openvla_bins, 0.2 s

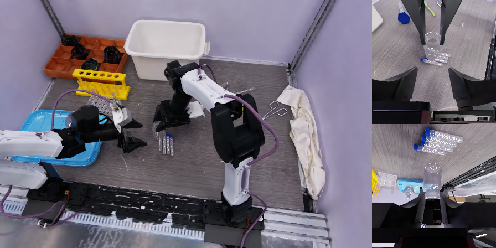R -95 3 818, -36 59 72, 31 80 -51, 32. L -159 35 828, 91 -10 40, 31 80 -51, 71. Camera 828, 0 -53 -85

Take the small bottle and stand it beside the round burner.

128 129 128 127 128 128 0 140 127 134 128 127 129 212
